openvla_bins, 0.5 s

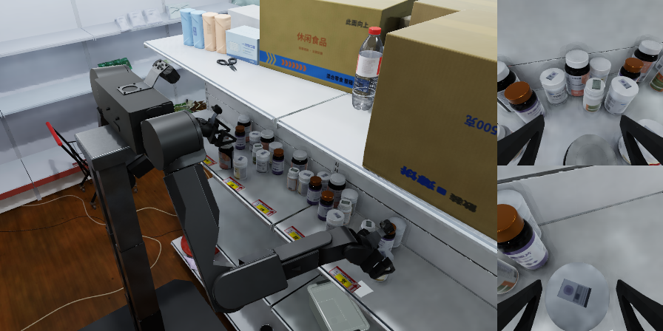R 372 259 1039, 77 38 52, 27 55 -79, 79. L -72 -121 1475, 87 14 47, 33 53 -78, 80. Camera 870, 0 -83 -56

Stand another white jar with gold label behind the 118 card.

128 128 129 127 128 128 32 178 116 150 123 107 135 204
